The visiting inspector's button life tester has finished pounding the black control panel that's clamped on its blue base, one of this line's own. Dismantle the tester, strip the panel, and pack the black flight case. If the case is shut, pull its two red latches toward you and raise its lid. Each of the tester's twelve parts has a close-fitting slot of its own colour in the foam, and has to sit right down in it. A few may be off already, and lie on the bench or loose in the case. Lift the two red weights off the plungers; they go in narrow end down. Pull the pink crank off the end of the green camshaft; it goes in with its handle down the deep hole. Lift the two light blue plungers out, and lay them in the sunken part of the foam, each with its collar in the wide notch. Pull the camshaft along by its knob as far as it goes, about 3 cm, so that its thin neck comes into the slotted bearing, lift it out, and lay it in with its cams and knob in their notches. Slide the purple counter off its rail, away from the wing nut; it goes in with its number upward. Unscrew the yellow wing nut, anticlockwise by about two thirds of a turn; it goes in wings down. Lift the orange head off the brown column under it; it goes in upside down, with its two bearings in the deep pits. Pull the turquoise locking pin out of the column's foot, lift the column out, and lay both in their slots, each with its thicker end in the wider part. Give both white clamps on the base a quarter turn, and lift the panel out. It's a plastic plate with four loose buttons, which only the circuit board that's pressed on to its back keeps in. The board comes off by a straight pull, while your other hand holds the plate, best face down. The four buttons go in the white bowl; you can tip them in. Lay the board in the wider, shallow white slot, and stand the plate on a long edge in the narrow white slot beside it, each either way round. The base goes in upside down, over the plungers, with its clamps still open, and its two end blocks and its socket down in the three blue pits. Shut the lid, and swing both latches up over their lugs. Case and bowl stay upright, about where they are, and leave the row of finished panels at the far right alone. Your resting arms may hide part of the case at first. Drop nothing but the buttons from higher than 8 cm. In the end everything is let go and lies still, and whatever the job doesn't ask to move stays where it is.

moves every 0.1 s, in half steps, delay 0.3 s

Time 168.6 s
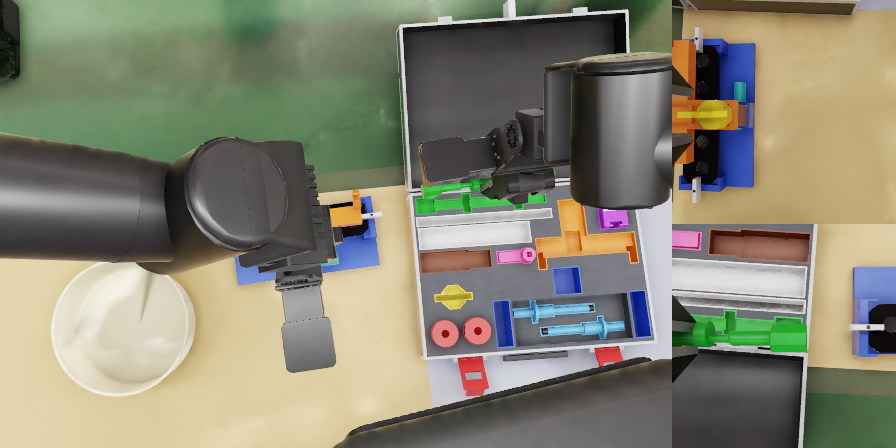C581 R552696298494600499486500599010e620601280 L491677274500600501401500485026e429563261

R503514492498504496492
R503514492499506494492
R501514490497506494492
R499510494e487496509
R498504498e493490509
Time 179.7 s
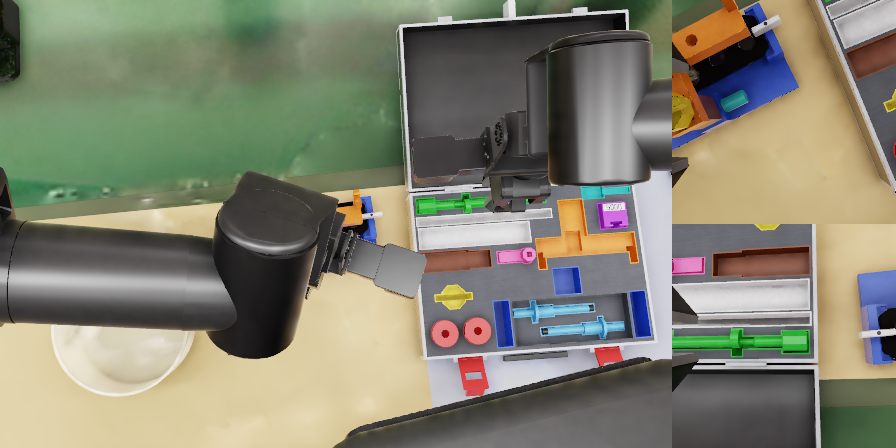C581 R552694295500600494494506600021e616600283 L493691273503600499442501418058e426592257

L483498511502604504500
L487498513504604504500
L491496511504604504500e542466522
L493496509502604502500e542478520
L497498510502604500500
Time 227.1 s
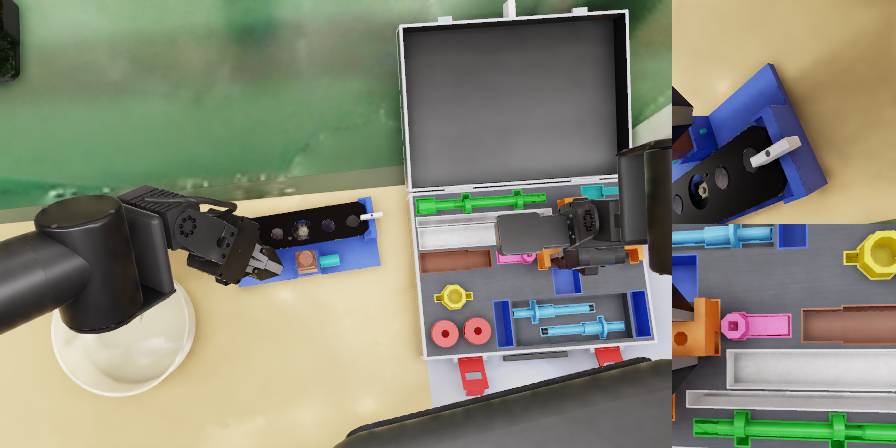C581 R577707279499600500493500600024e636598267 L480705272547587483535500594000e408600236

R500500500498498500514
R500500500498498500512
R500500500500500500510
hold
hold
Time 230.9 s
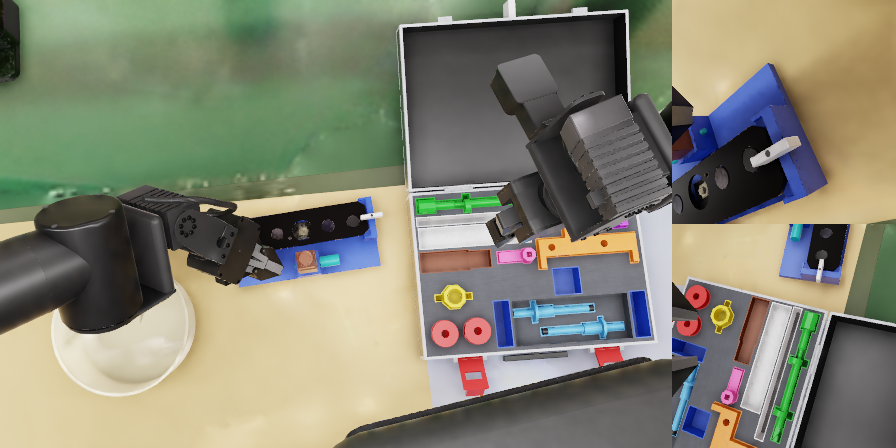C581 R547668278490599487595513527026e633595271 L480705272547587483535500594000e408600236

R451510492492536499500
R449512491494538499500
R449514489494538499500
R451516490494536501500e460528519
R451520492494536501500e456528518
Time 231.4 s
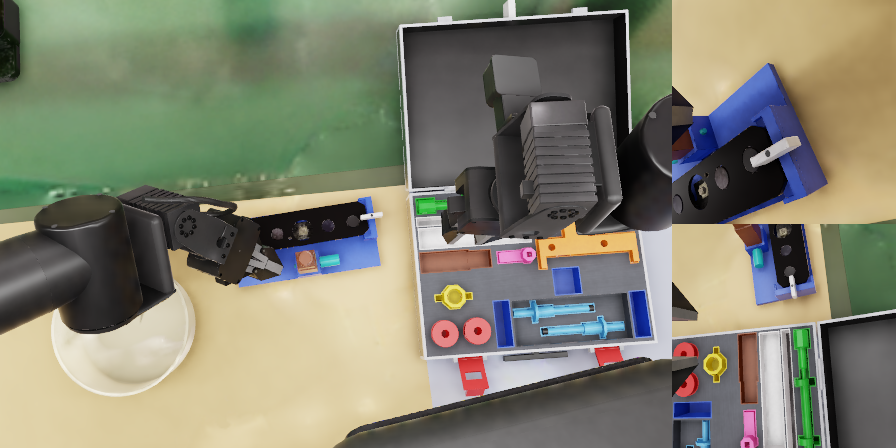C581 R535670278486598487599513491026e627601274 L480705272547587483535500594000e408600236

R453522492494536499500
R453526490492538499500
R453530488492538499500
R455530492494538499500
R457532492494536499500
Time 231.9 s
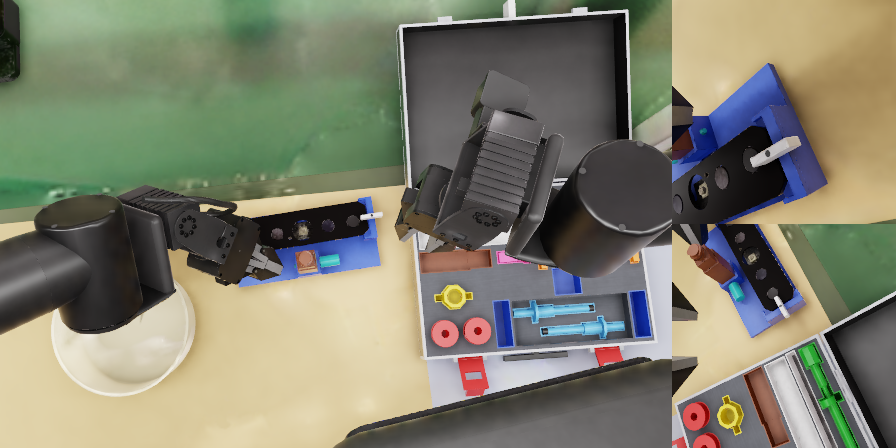C581 R523674277481597488589512456026e616610278 L480705272547587483535500594000e408600236

R459536490492538499500e446538499
R461538492492538501500e446538493
R466538493494536499500
R469542491494538499500
R469544491492540499500
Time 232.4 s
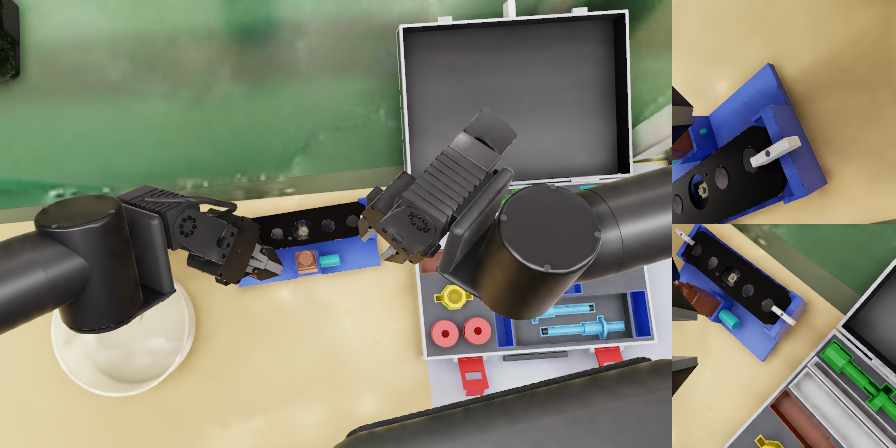C581 R512683277477597490568509427026e603621277 L480705272547587483535500594000e408600236

R473546492492540499500
R477544492494536499500
R483540490494530499500
R489534493494524499500e478540452
R494518495496514500500e489526465
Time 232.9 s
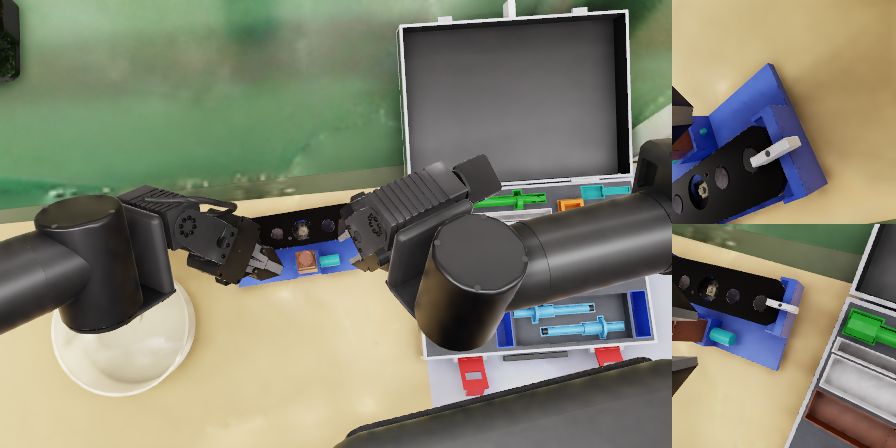C581 R505694277475597494537504407026e591633269 L480705272547587483535500594000e408600236

R497518490494512499500
R496518498498512500500
R498518498498512500500
R498518496498512500500
R496516498498512500500
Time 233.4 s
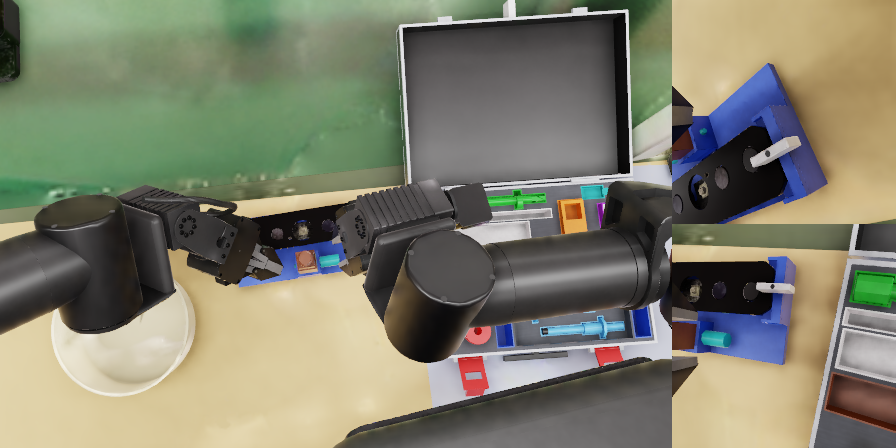C581 R504699276475597495524502403026e587639262 L480705272547587483535500594000e408600236

R496516496496512500500
R498514498498510500500e491518469
R500508498e496514476
R499506490
R498502496
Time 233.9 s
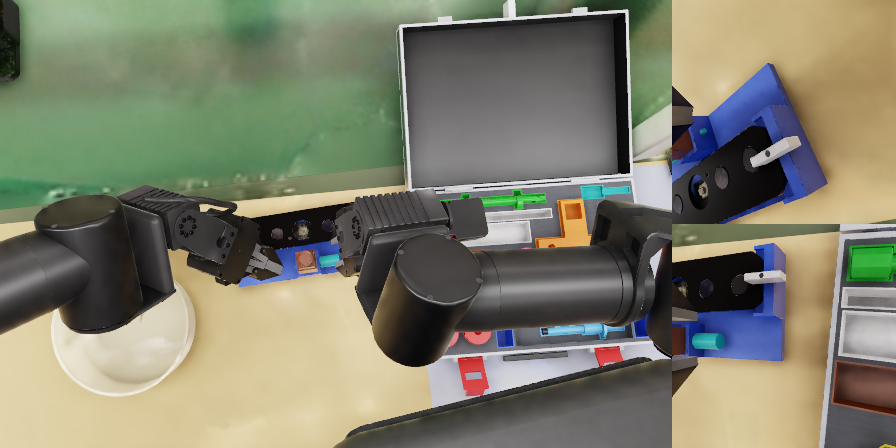C581 R503702277474597497516502401026e585641258 L480705272547587483535500594000e408600236

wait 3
R492522497 L504516500
R486542495500498498500 L508532501500502500500
R487554491 L510542497
R487554493 L508542497498502500500
R493542493 L504538496e522510524
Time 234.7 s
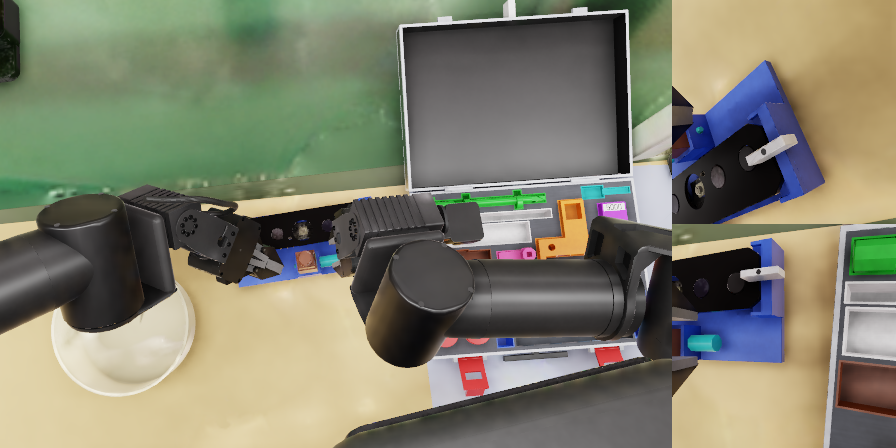C581 R502707276475597497516501401026e584643254 L480708272546587483535500594000e409601237

R494530495e488510475 L502534498e520504524
R496514498e492508481 L498518500
R501506494 L500504502
R500500498500500500475 L500500502
R500500500500500500475
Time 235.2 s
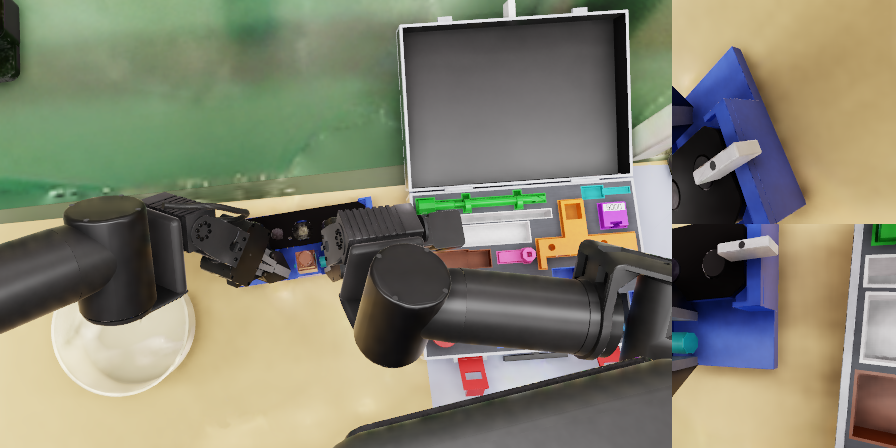C581 R499716275475597497516501401026e580646249 L481716272546587481536501593000e413605241

R500500500500500500486
R500500500500500500486
R500500500500500500486
R512500501
R524500504
R532500505
R534500505
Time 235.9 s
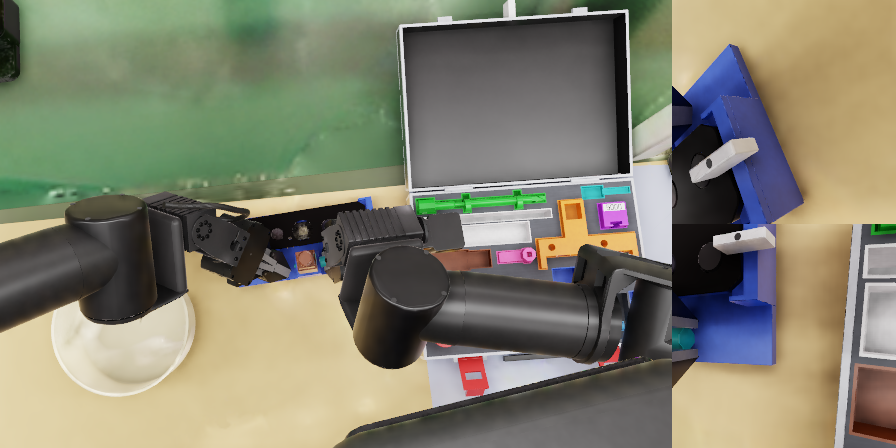C581 R501716275475597497516501401015e582646248 L482716272546587481536501593000e414604242

R532500503 Le505488512
R532500503 Le505486514
R526488500
R520474498
R510460499
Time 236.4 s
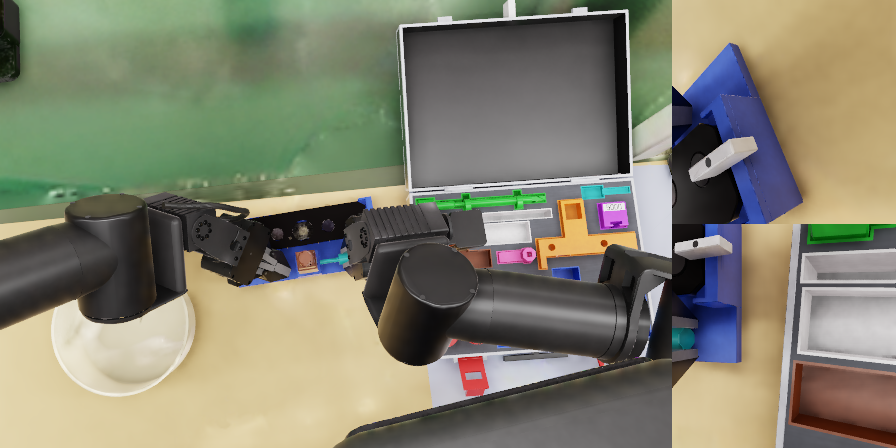C581 R508715276476597497516501401015e588645248 L482716272546587481536501593000e414604243

R506460501
R502466502e502500498
R502484502e499504490 L500490500e501482512
L500482500e497476512
L500478502
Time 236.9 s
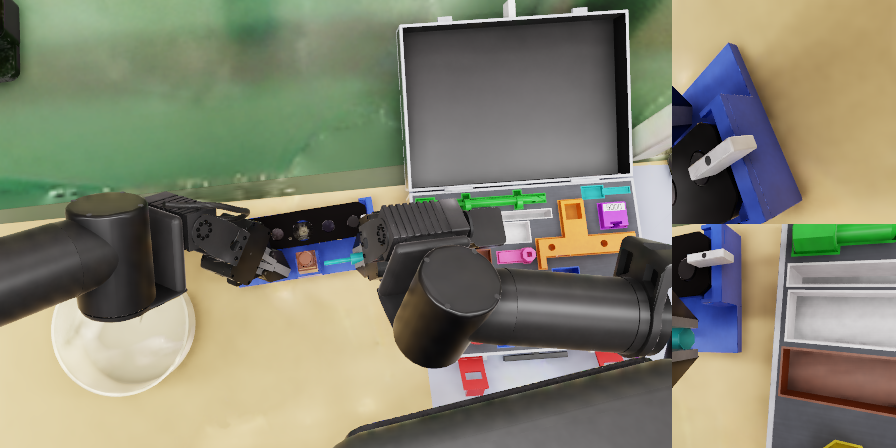C581 R511707276476597497516501401015e591644249 L481716272546587481536501593000e414602243

L502482502
L500484500
L500484500
L500482500
Re497504488 L500488500
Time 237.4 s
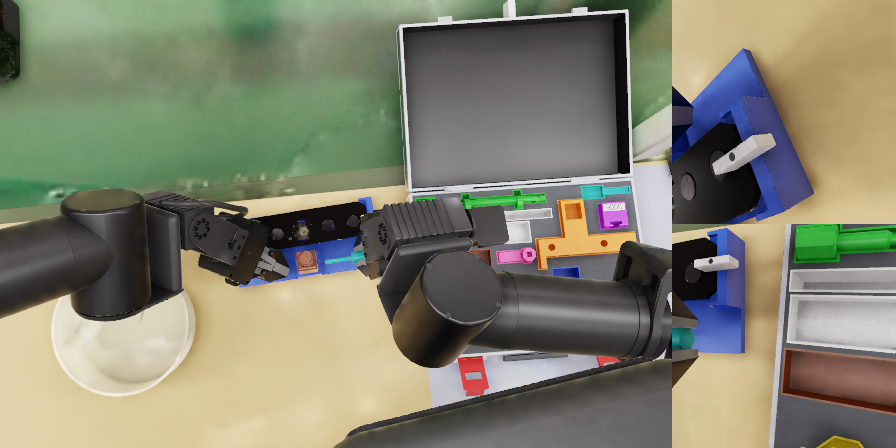C581 R511707276476597497516501401015e591645248 L482712272546587482536501593000e413599244

Re497504488 L500494500
R500502496
hold
hold
hold
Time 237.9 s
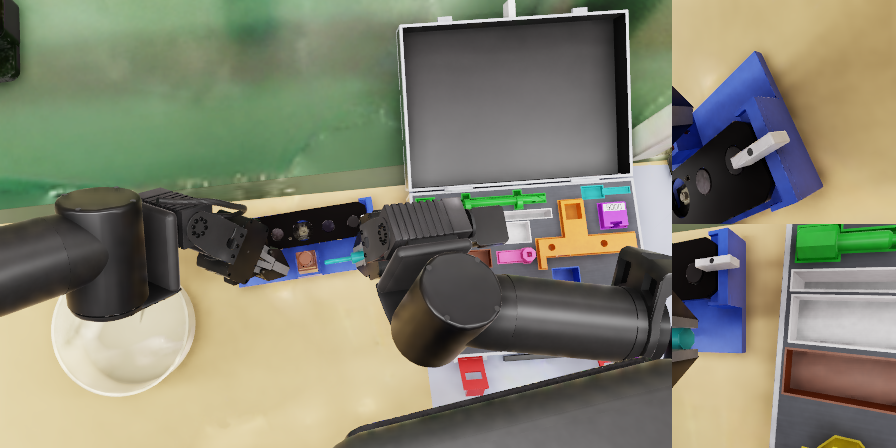C581 R510707275475597496516500401015e591645247 L481710272546587482536500593000e413598244

hold
hold
hold
hold
hold
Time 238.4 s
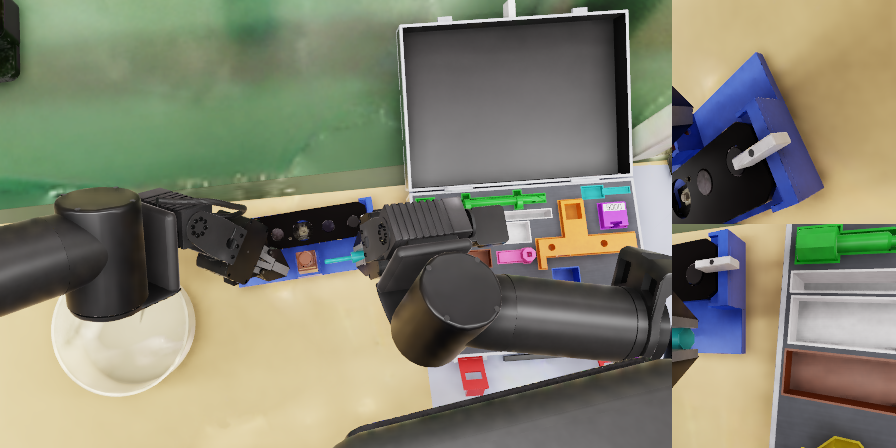C581 R510707276475597497516501401015e592644249 L481710272546587482536501593000e412597243

R502494500500484496490 L494480501
R506486503501468494490 L486458501
R513482511505462492490 L490468505
R517482512505460492490 L495488506
R521484510503460492490
R525484512503462492490
R529484513503462492490e529454561
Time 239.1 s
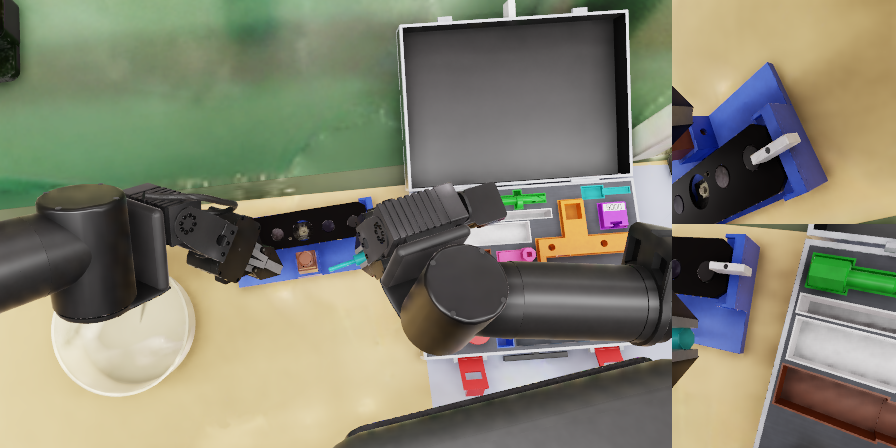C581 R513704275482598491544499410015e595640257 L480705272546587482536501593000e410594242

R533484513503462492490e529448563
R538482523507460493490
R540484520505460490490
R545488518503462490490
R545486518503462492490e531446541
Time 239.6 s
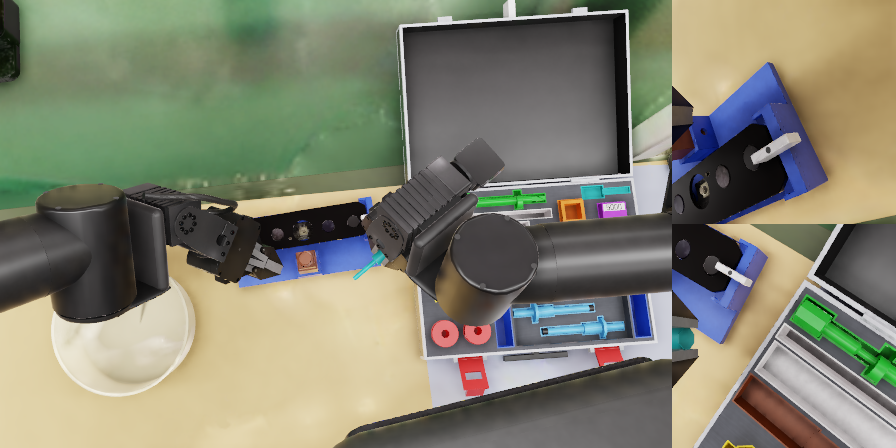C581 R519701277492599488570497429015e601631267 L480705272546587482536501593000e410594242

R549488518503462492490e531440541
R550486525505462492490
R554488523503462492490
R554488521503462492490
R556490521503462490490e526446522
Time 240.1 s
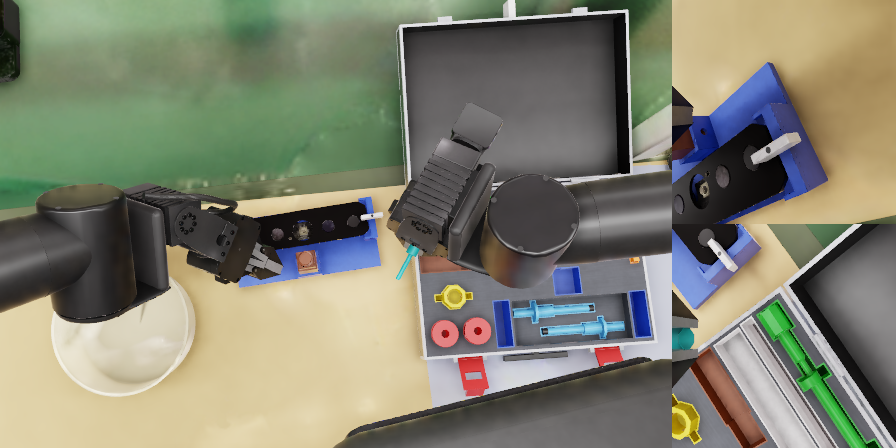C581 R530698280503599488590492458015e609619275 L480705272546587482536501593000e410594242

R558492521503462490490e522444524 Le503492506
R558490525503464492490 Le503492508
R558492525503464492490
R558494523503464492490
R558494521503464492490
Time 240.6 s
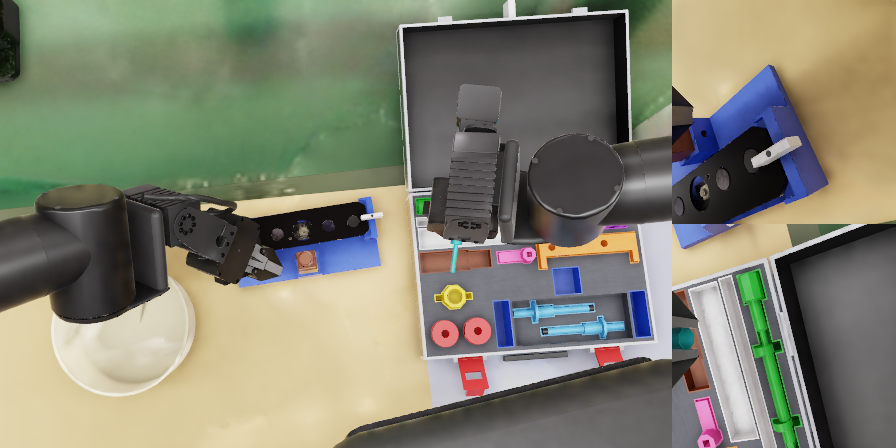C581 R544695284514599492599486492015e615608280 L480705271546587481536501593000e410594243

R558496521503462492490e515456509
R558496521503462492490e513456511
R558496525503462490490
R556496523503464492490
R554498521503464492490
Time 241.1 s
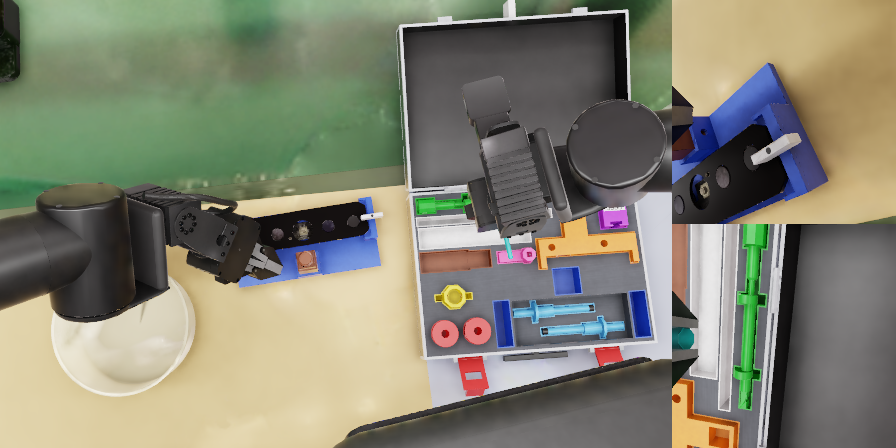C581 R559694289523597501593478530015e621599281 L480705272546587481536501593000e410593243

R555500519501464492490
R551500517501462492490
R551500517501464492490
R547502514501464492490
R545504516503464492490
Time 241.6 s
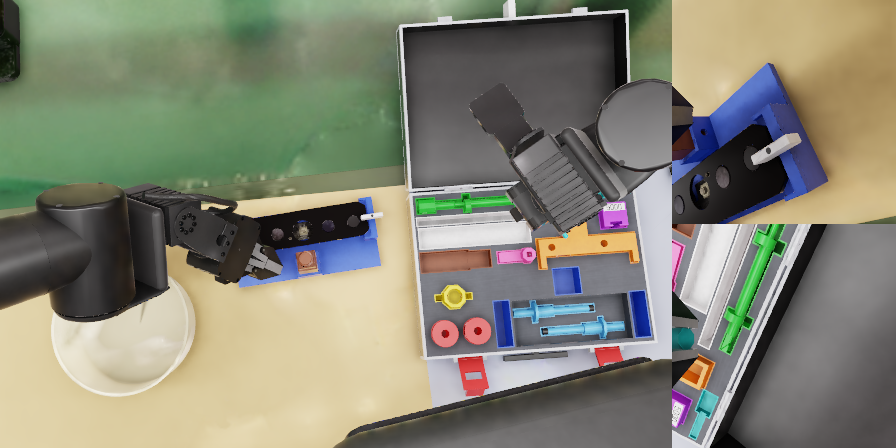C581 R571694293527596510577472558015e623593281 L480705272546587481536501593000e410593243

R541504512501462492490
R539504508501462492490
R535506509501462494490
R534508507499464494490
R520502502500480496490
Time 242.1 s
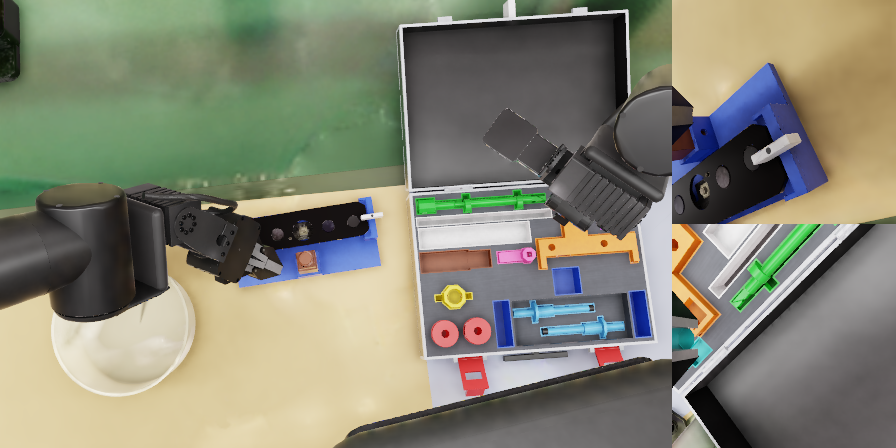C581 R582696297528593522550466580015e625591280 L480705272546587481536501593000e410593243

R514504499501480494490
R518508504501472494490
R512506501498478496490
R510506499498480496490
R510508501501474494490
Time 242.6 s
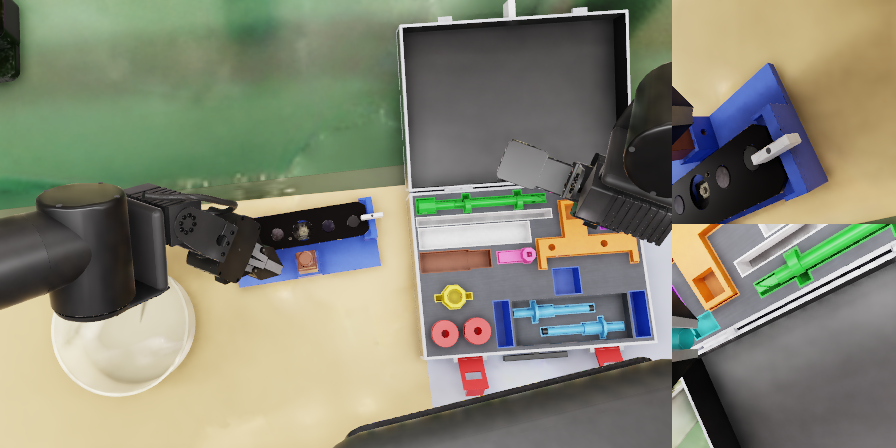C581 R588698299526592530526464590015e626590280 L480705272546587481536501593000e410593243

R510508497501474494490
R506510497498474496490
R506512499499470494490
R504508496501476494490
R503504494498490498490
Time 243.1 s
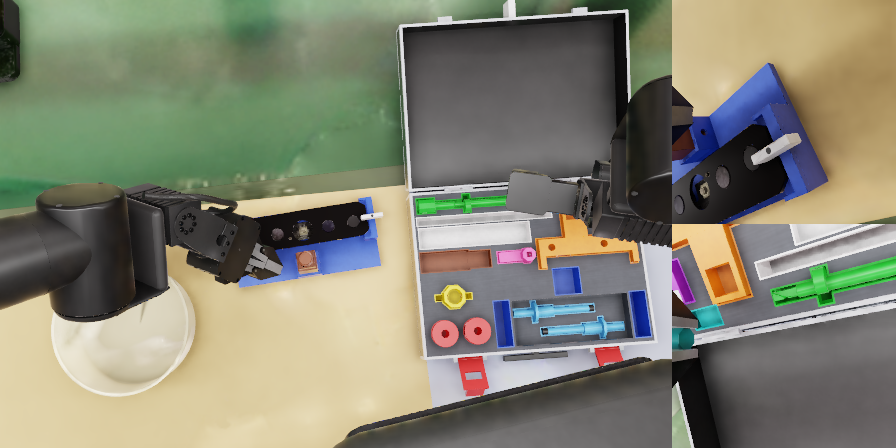C581 R590700300522590536501462593015e626589280 L480705272546587481536501593000e410593243

R500502496
hold
hold
hold
R498504498502500500490
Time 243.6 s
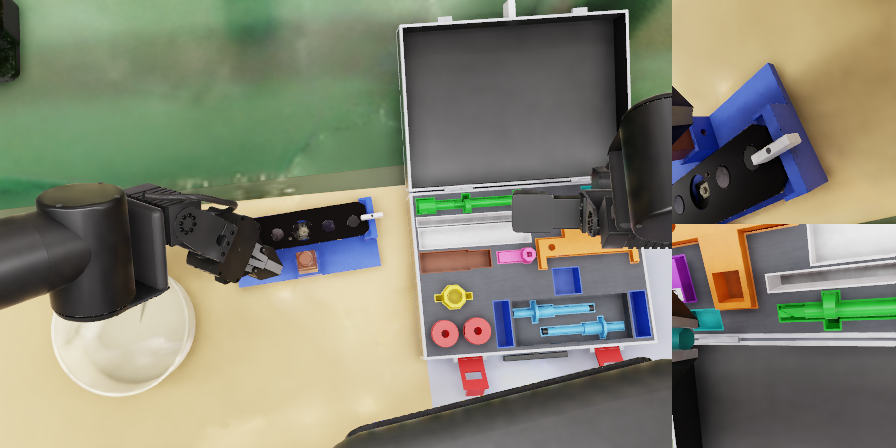C581 R591701299521590538493463593015e626589280 L480705272546587481536501593000e410593243

R498510498504500500490
R499514494504500500490
R498514496
R498508496
hold
hold
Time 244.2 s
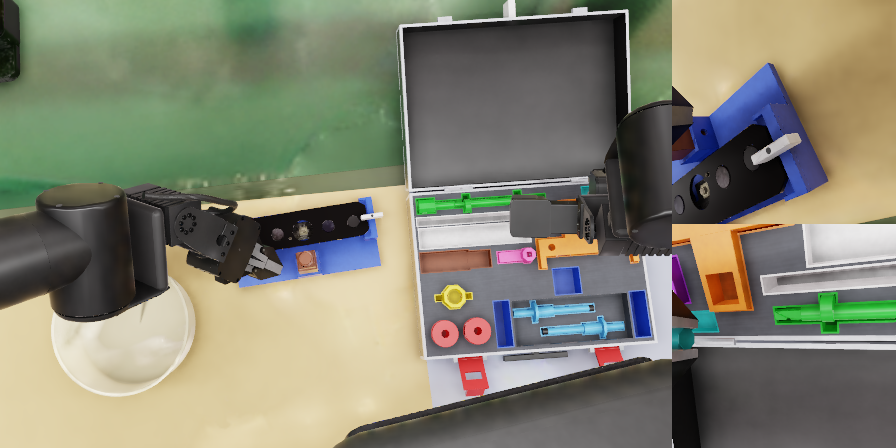C581 R590703299521589540493460592015e625590280 L480705272546587481536501593000e410593243

hold
R500502500502500502490
R500506500
R502506498
R500506500
R500504502
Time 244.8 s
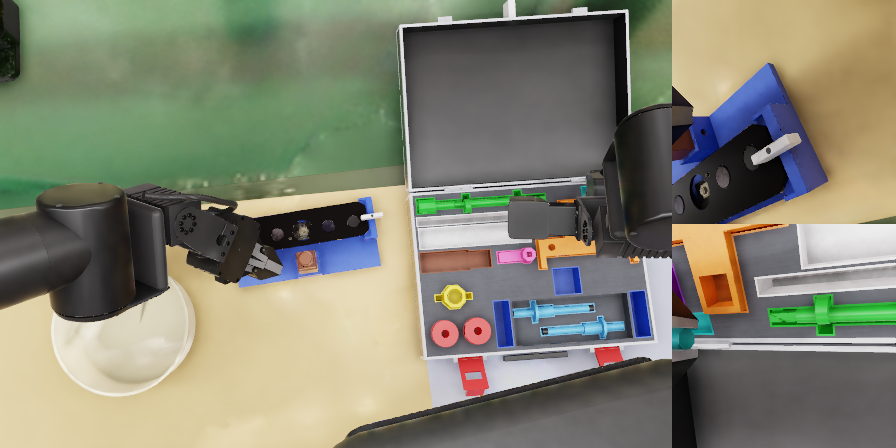C581 R590703299520589541494460591015e625591280 L480705272546587481536501593000e410593243

hold
hold
hold
R500502498500500500514
R500502498500500500512
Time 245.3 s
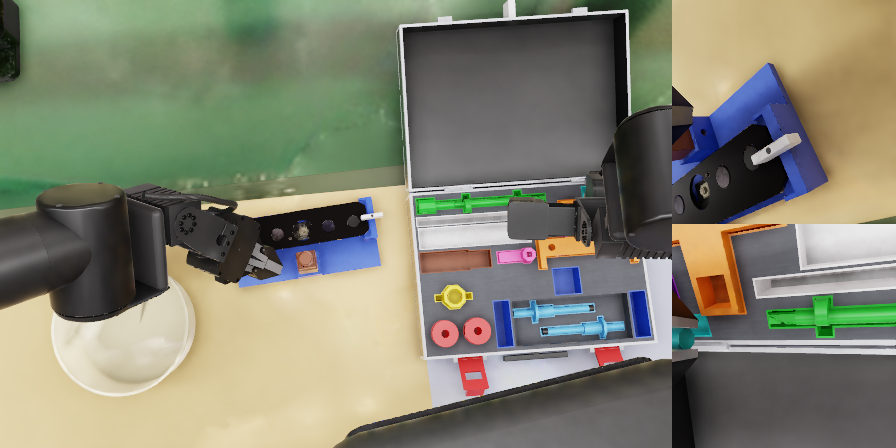C581 R590704299520589541494460591015e625591280 L480705272546587481536501593000e410593243

R500500500500500500510
hold
hold
hold
hold
R500480500
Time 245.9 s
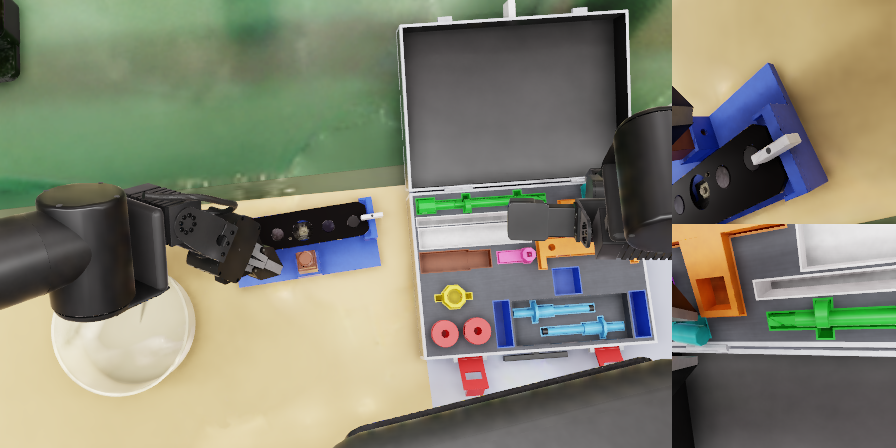C581 R590704299520589541494460591025e626590280 L480705272546587481536501593000e410593243

R500460500
R500428504
R497408506
R495438510
R495476512
R500496504
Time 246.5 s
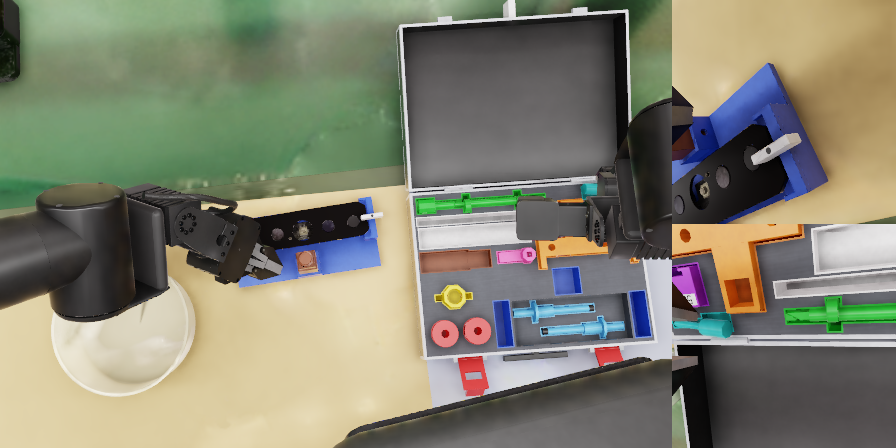C581 R591692297521590539493461592025e628587279 L480705272546587481536501593000e410593243

hold
hold
hold
R499510506487500507475
R501522512475498512475
R506522519473496512486
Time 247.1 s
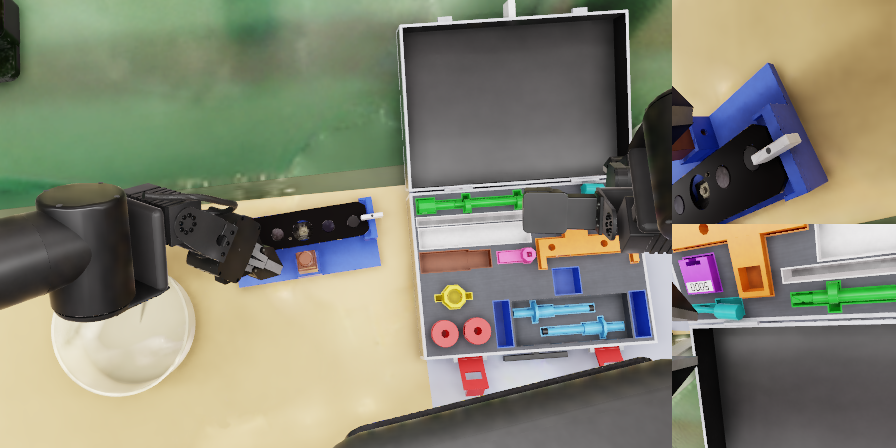C581 R590689299520589541494460591025e630583277 L480705272546587481536501593000e410593243

R508522521473496512500
R508524521473498514500
R508524521473498512500
R510526519475498510500
R506528519477496510500
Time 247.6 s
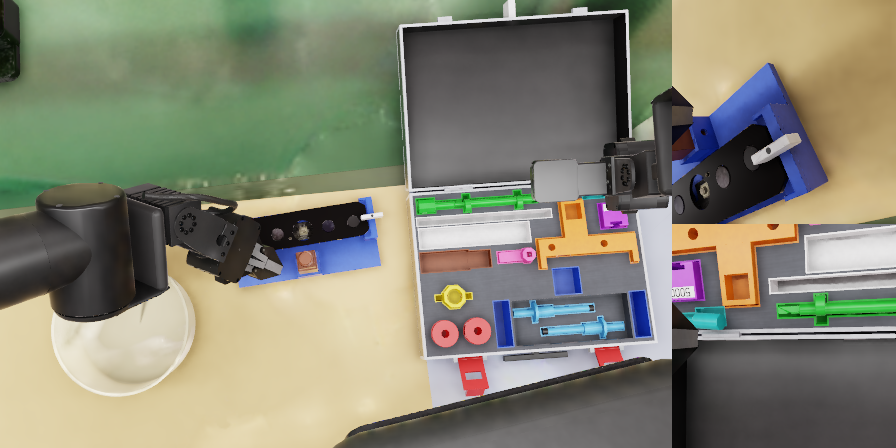C581 R589696302506599514494487599000e632578277 L480705272546587481536501593000e410593243

R509538511488498505500
R508546505
R503540494
R500528496e494524503
R499514494e502516496
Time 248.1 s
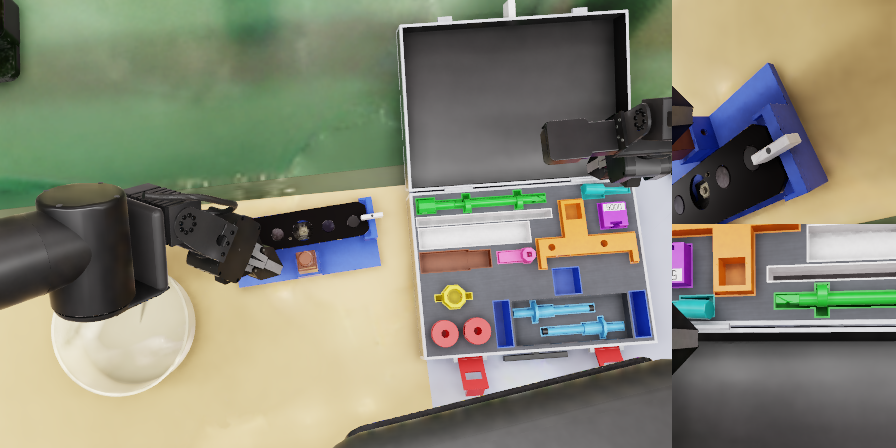C581 R591705305500600501493499600000e630578278 L480705272546587481536501593000e410593243

R501506490
R501502488
R501502490
R501502490
R501502488
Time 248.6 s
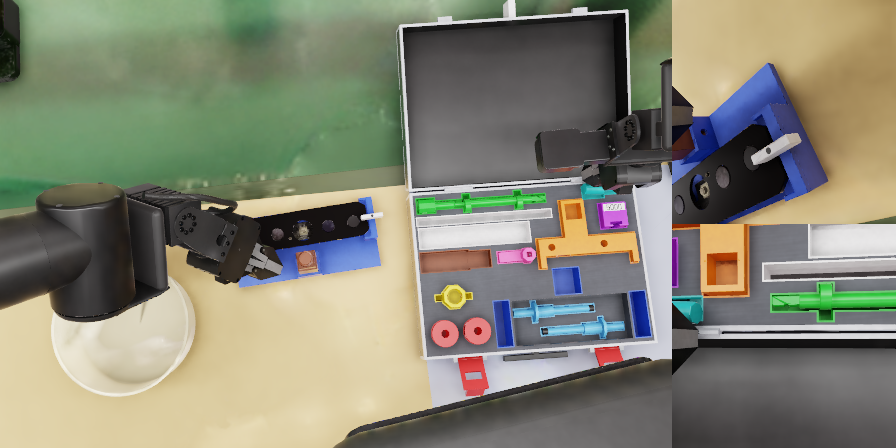C581 R591707304500600501492499600000e629581279 L480705272546587481536501593000e410593243

R503502490
R503502494
R502490500
R502478504
R500434498
